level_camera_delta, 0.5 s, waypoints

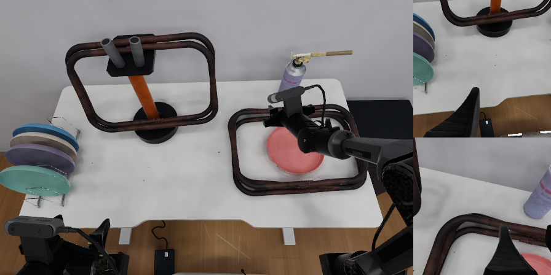R 188 637 435, -16 57 81, 96 -9 26, 41. L -291 535 83, 7 66 75, 100 -1 -8, 100. Camera 844, -4 88 47, 100 5 0

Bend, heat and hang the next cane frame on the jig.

R718538450433523511501 L500500500
